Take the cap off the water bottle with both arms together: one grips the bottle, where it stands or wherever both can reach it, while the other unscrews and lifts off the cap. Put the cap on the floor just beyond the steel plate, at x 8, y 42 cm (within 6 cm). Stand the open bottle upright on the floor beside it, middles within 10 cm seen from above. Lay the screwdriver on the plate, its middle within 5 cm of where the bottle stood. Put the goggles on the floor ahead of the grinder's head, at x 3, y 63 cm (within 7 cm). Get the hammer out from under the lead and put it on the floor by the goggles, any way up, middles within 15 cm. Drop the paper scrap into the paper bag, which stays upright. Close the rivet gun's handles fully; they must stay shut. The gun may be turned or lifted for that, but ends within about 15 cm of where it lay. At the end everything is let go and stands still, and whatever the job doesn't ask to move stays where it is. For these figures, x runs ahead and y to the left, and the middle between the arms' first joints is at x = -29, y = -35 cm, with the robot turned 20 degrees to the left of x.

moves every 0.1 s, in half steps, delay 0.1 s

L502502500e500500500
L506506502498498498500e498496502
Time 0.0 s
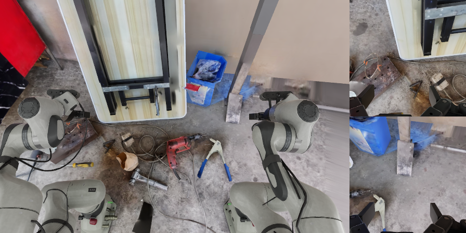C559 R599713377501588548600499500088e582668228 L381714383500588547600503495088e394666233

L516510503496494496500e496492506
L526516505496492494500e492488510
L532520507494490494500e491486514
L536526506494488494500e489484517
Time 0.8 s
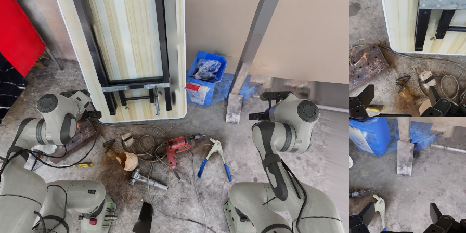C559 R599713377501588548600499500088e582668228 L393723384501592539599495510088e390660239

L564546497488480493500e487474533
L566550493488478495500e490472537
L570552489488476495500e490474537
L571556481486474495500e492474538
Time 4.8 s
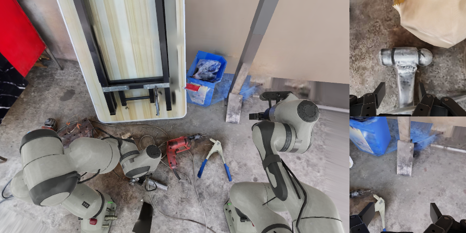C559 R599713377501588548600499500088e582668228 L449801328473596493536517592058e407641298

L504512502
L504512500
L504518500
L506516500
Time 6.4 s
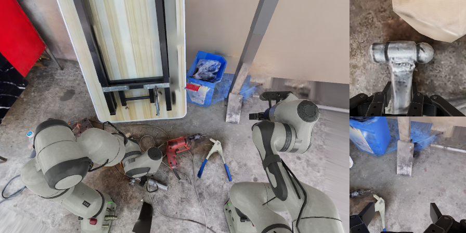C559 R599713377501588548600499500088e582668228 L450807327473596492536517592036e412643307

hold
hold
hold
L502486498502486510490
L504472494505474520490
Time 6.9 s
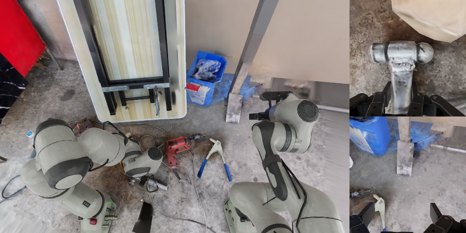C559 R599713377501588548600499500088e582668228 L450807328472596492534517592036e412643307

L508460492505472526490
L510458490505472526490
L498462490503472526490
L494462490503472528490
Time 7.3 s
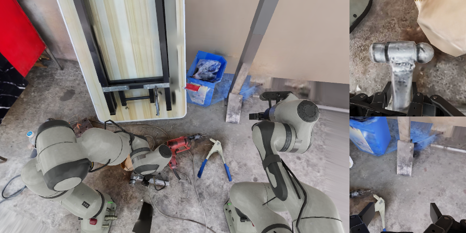C559 R599713377501588548600499500088e582668228 L450800327458590489511517598036e412643307

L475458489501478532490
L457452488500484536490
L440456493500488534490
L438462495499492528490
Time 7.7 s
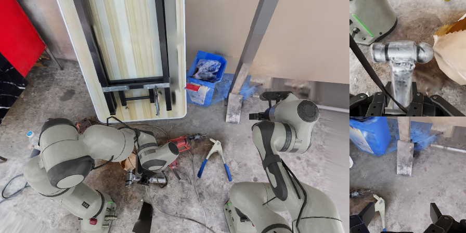C559 R599713377501588548600499500088e582668228 L443792325441579482492516598036e413644308

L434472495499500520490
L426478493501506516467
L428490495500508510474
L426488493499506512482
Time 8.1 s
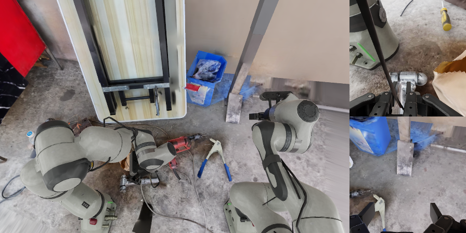C559 R599713377501588548600499500088e582668228 L429786325430569483490514598015e412643306

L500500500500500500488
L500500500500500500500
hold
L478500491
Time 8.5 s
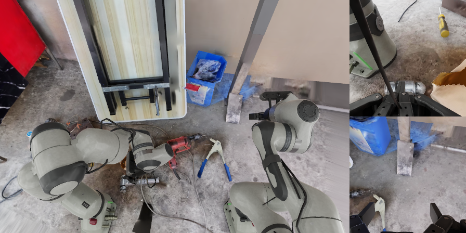C559 R599713377501588548600499500088e582668228 L425785325428567484491514599000e410642304

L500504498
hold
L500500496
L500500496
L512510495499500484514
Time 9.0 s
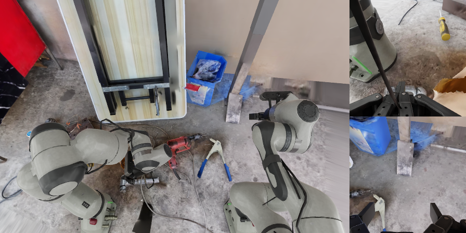C559 R599713377501588548600499500088e582668228 L424785325427567484491514599000e409642302

L522520495499498468514
L524524497500498460526
L520524495500498462517
L514516495501498478515
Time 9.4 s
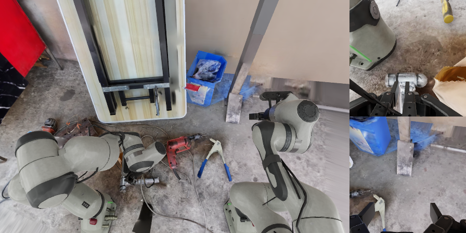C559 R599713377501588548600499500088e582668228 L428789325443580483493516599018e404641295

L512514495499498480522
L518512497499500478515
L518516497501498474514
L502510496501500486505
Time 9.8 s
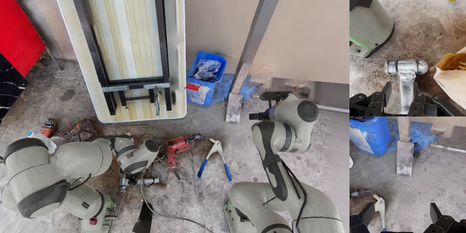C559 R599713377501588548600499500088e582668228 L432792324457589483495517598041e400640289

L508508498499500488514
L512508499499498486514
L514510497499498482514
L510512496501500482508
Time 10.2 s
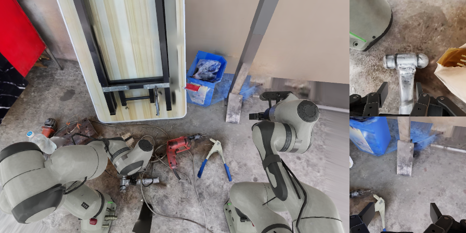C559 R599713377501588548600499500088e582668228 L434794324466593482496517598054e398640286

L510508498499500486500
L504506498500500492500
hold
hold
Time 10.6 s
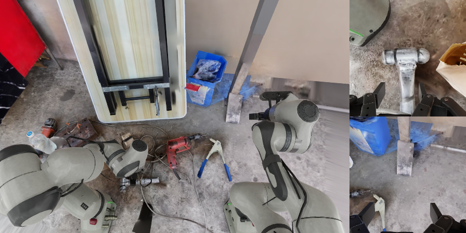C559 R599713377501588548600499500088e582668228 L435795324474595482497517598058e396640285

hold
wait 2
L500518500500496496500
L500534498500492492500
L500532498500494492500
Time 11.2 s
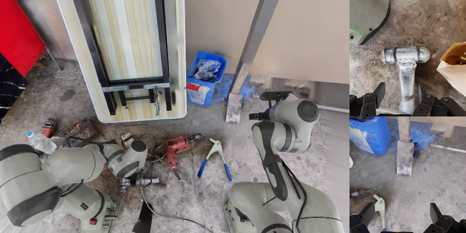C559 R599713377501588548600499500088e582668228 L435797324476595482496517598058e396640286

L500526500
L504518500
L502524498
L500516502
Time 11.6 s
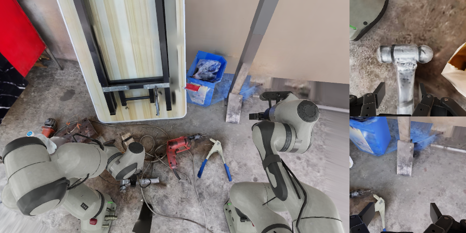C559 R599713377501588548600499500088e582668228 L435802323479596482494517598058e400640291

L500510504
L500512502
L502518500
L502518500
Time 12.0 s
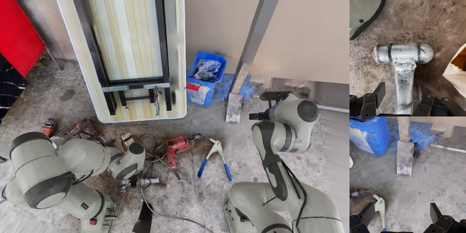C559 R599713377501588548600499500088e582668228 L435804323479596482494517598058e403640295

L502514502
L502508502
L502504502
L502500502500500502460
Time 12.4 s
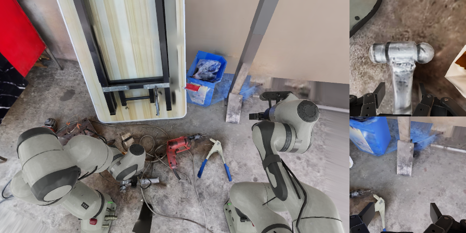C559 R599713377501588548600499500088e582668228 L435807323479596482494517598058e405641299

L500500500500500502460
L500500500500502500460
L500500500500502500460
L500500500500500500464
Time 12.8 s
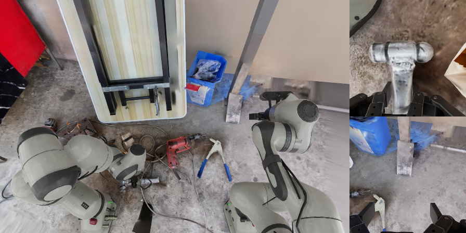C559 R599713377501588548600499500088e582668228 L435807323479596482495517598036e405641299

L500500500500500500465
L500500500500500500465
L506480498499496516465
L512458495497492532490
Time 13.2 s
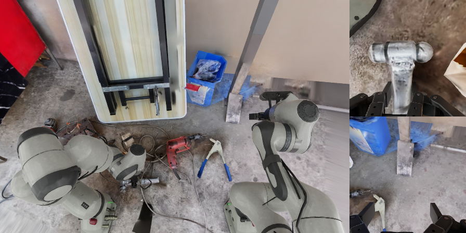C559 R599713377501588548600499500088e582668228 L435806323478596482494517598036e405641299

L520440499496494542490
L522440503498494540490
L516448501496496540490
L518450501496500542490
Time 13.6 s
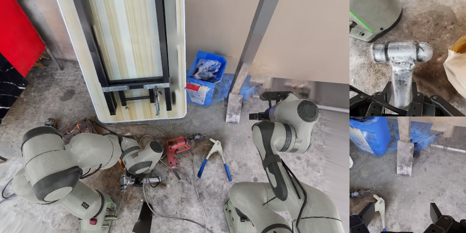C559 R599713377501588548600499500088e582668228 L438796322454586478484517597036e408642301

L512448505496502540490
L502450504496504538490
L464462502497504528490
L438466499499506524490e501496476
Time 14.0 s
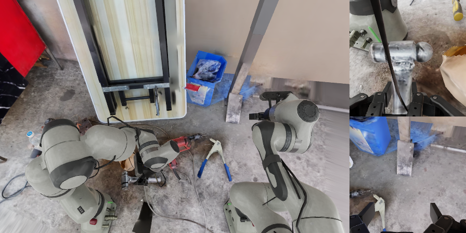C559 R599713377501588548600499500088e582668228 L439789322434572476481515597036e415644308

L424472501499508516490
L428484505500510506490
L422486506500512502490
L424490507500512502490
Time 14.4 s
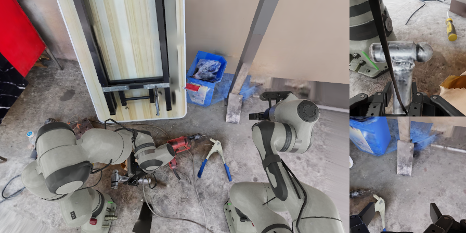C559 R599713377501588548600499500088e582668228 L424785323426564480486514598036e412643304

L443472519500514492490
L455454528497516486490
L474434535497518478490
L475428533497516480490
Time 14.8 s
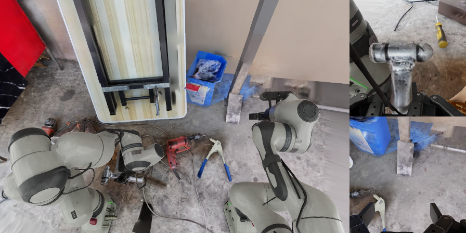C559 R599713377501588548600499500088e582668228 L414780327430570487497515599036e396640297

L480432535497516480490
L480434537497516480490
L476440541497516478490e396534423
L472442543495518476490e402544422
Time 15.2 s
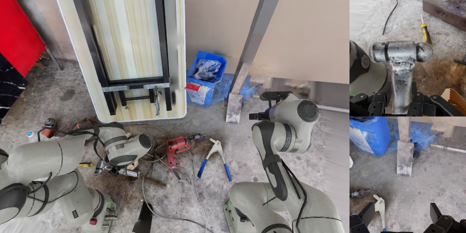C559 R599713377501588548600499500088e582668228 L411768334441580493511516598036e372643283

L460454548495518482490
L456462550495518488490
L456470552496518490490
L454480554498518492490
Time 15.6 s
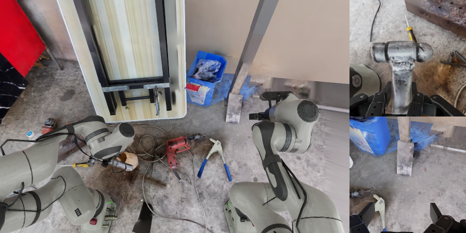C559 R599713377501588548600499500088e582668228 L403760343450587497525518595036e358650271

L449488556498516494490
L448498552498514496490
L452500554496514494490
L449498556498516496490
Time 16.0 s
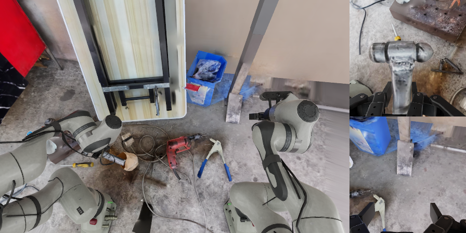C559 R599713377501588548600499500088e582668228 L393759353454589500536518591036e355653267

L447500557498516496490
L449502556498516496490
L449502556498514496490
L447500557498514496490
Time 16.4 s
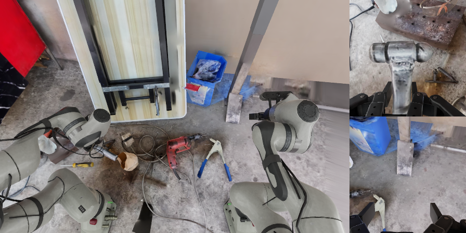C559 R599713377501588548600499500088e582668228 L383761363458591503546519587036e355653267

L447500557498514496490
L449502556498516496490
L449500558498516496490
L449500558498514496490
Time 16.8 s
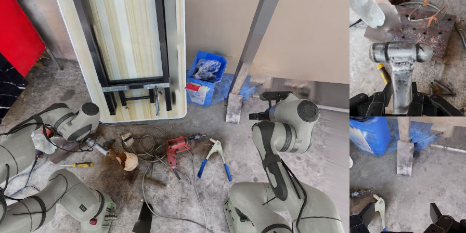C559 R599713377501588548600499500088e582668228 L372762374461592505555519581036e356651270

L447500558498514496490
L447502558498516496490
L449502556498516496490
L449502556498514496490
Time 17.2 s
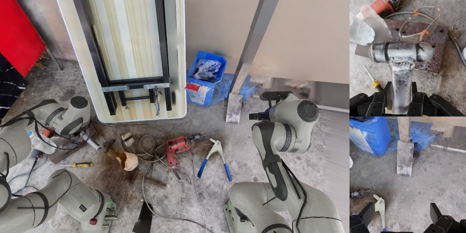C559 R599713377501588548600499500088e582668228 L362763384465593506564519575036e358649276

L449500558498514498490
L451502560498516496490
L451502560498516496490
L451504558498514496490
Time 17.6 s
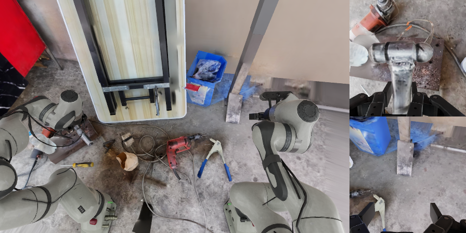C559 R599713377501588548600499500088e582668228 L351765394468594508572519567036e360647285

L453504560496514496490e527486565
L457506566498514496490
L457506568498514496490
L457508566498516498490
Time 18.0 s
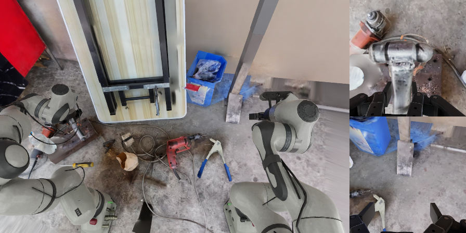C559 R599713377501588548600499500088e582668228 L342767405472595509578518559036e364644297

L463508562498514496490
L474502545502510500490
L474504545500510500490
L466510554500514500490
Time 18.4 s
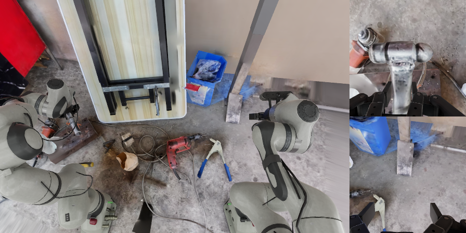C559 R599713377501588548600499500088e582668228 L336769415474596510584517552036e366645309

L461514574500516498490
L459512574502514500490
L461510570500514504490
L469508571500516504490
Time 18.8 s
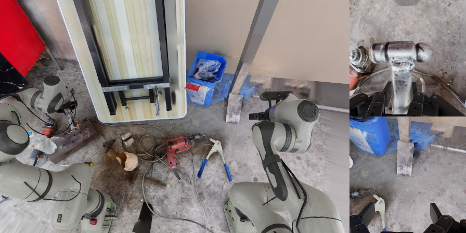C559 R599713377501588548600499500088e582668228 L329773427477596513589516543036e352653315

L473510571500516502490
L469514571500516502490
L465514570500514502490
L471512573500514502490
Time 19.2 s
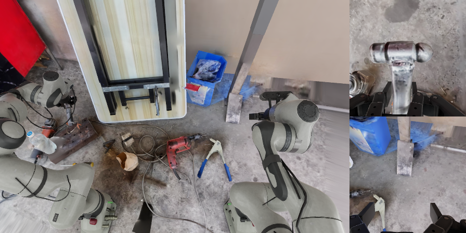C559 R599713377501588548600499500088e582668228 L324777440478596515593516533036e343663323

L471510573500516502490
L469512571500516502490
L469512569500516502490
L469512571500516502490
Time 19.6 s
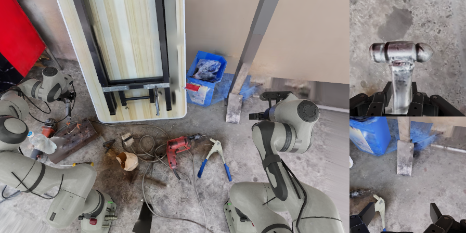C559 R599713377501588548600499500088e582668228 L319781453480596518596516522036e337674332

L471512571500514502490
L473512573502514502490
L475522565500516502490
L475530559500516502490
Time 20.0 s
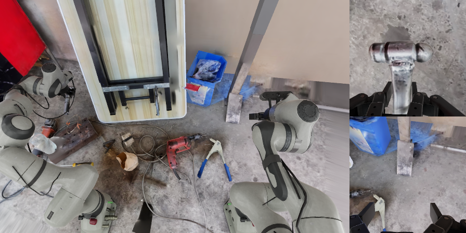C559 R599713377501588548600499500088e582668228 L313786467482596520598516512036e335686340

L484546539500508502490
L491550524
L498534510
L496522510
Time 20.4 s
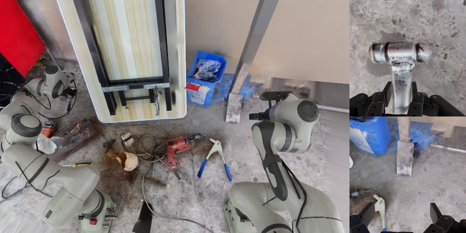C559 R599713377501588548600499500088e582668228 L311797472483596520598516507036e335696346

L494516508
L498522508
L502520508
L498506508
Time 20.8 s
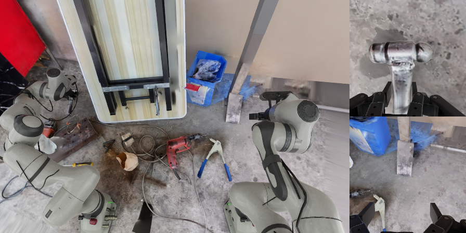C559 R599713377501588548600499500088e582668228 L311802473483596520598516507036e335700348

L498500508
L498504506
L500510506
L498510506
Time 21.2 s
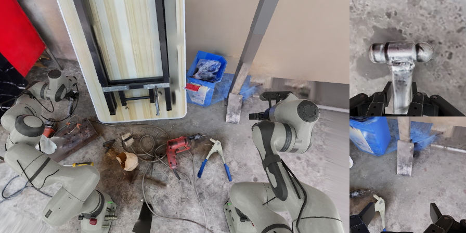C559 R599713377501588548600499500088e582668228 L311805473483596520598516507036e335701348

L498506508
L498498508
L500496508
L500496506
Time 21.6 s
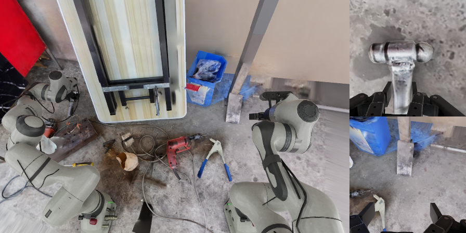C559 R599713377501588548600499500088e582668228 L310807473482596521598516507036e335702349

L500496506
L500496506
L500496506
L500496506
L500496502
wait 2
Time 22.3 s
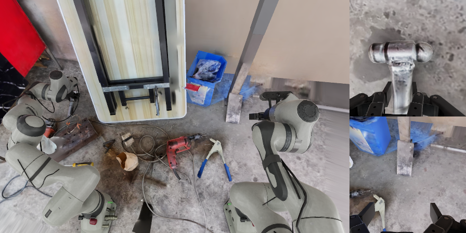C559 R599713377501588548600499500088e582668228 L311806473482596521598517507036e335703349

hold
L500498500500500500520
L500498500500500500520
L500472500500500500520
L502454494498500500513
